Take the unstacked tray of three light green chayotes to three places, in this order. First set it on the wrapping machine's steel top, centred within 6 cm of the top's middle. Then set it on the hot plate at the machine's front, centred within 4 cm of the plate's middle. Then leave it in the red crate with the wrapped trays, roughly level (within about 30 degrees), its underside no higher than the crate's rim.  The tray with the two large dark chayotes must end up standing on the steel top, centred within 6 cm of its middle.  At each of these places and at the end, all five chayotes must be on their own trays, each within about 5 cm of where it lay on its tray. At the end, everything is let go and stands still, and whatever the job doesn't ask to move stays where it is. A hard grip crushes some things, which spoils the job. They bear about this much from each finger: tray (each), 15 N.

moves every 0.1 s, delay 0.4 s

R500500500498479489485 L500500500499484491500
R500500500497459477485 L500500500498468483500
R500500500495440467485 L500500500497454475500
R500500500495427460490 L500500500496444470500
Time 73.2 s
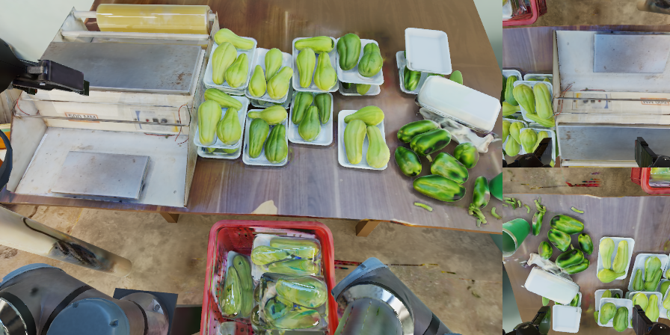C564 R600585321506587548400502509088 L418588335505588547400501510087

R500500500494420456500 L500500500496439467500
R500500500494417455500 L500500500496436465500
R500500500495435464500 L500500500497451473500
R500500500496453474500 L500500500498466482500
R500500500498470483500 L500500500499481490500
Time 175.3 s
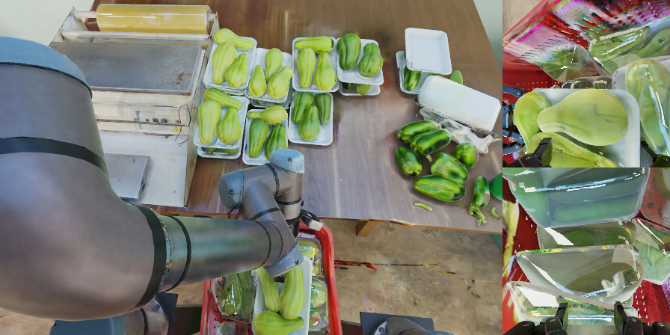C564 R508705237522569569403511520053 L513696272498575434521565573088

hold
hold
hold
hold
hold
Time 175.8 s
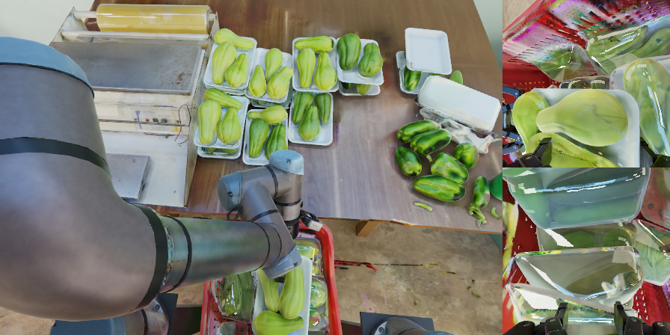C564 R508706237522569569403511520053 L513697272498576435521564574087

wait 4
R500500498 L501498502
R499500495 L501497504
R498497492 L502493507
R497493489 L501491510
R495487484 L501485515
R494481481 L501480518
R493470478 L502471525
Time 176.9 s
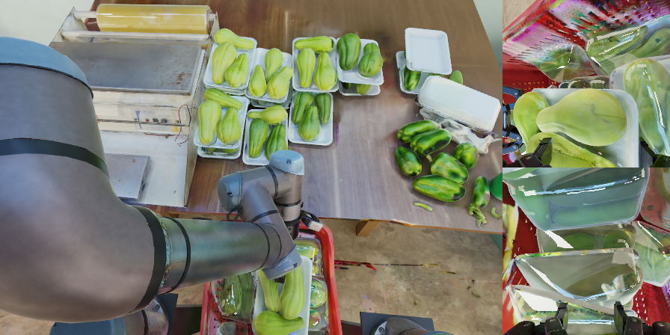C564 R508706236521569569403511520053 L513697273498577436521563575087

R493460477 L503464530
R494445482500500500506 L505454538
R496433488500499500506 L507446544
R500426502500497500508 L507441550504499499493
R504423514500494500508 L505439554507498497493
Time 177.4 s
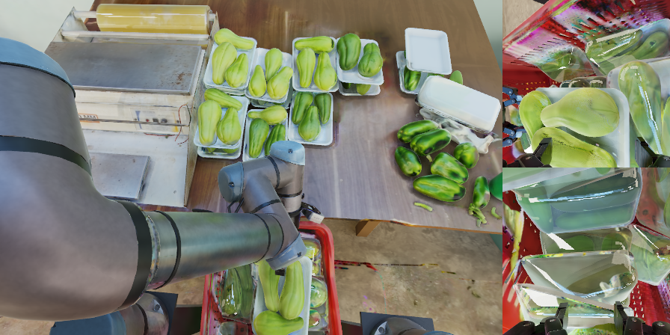C564 R507702231521569569403511520053 L513692277498577436521563575087

R508426530500489499500 L502439558512496495484
R511429542500486499500 L499440560515495494484
R514434550500483499500 L497441562517494493481
R515436555500482500500 L496441563518493492482
R516438557501481500500 L495442564519493492480
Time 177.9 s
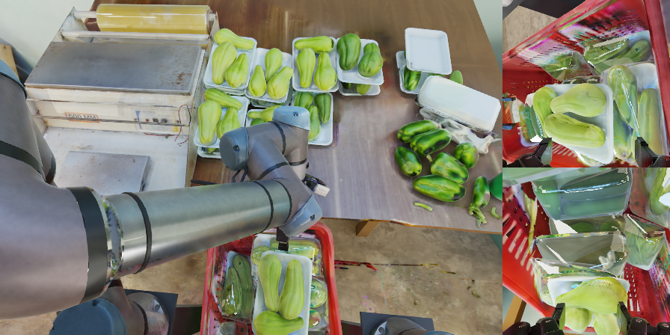C564 R506680230519569570402510516060 L515674292500579438521560577082

R516438558501481500500 L495442564519493492482
R517438559501480500500 L495442564519493492481
R517438559501480500500 L495441564520493492482
R517439559501480500500 L495441565520493492481
R517439558501480500500 L495441565520493492483
